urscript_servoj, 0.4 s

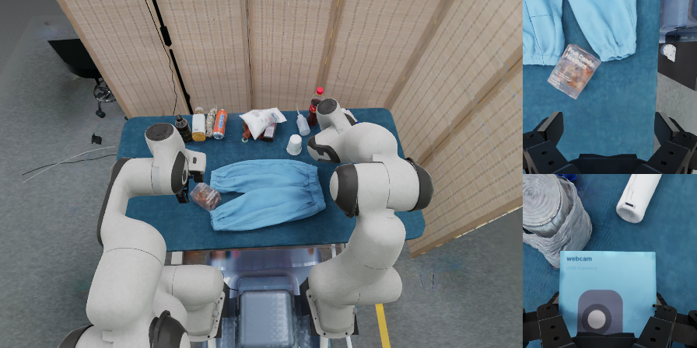R joints -3 17 -1 -123 -33 144 48, 596 -328 144, 14 -33 -93, -94 -34 -2, 63. L joints 1 -42 0 -154 1 112 46, 322 261 303, -2 1 -100, -100 0 2, 85. Camera -102 9 1216, 46 0 -89, -2 -100 -1
servoj([-0.0466, 0.2920, -0.0139, -2.1466, -0.5789, 2.5183, 0.8427]) # right
rq_move(65) # right
servoj([0.0186, -0.7257, 0.0020, -2.6927, 0.0161, 1.9497, 0.8023]) # left
rq_move(0) # left

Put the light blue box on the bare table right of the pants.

servoj([-0.0980, 0.0592, -0.0999, -2.4708, -0.6027, 2.5284, 1.0447]) # right
rq_move(185) # right
servoj([0.0162, -0.7183, 0.0091, -2.6938, 0.0148, 1.9577, 0.8158]) # left
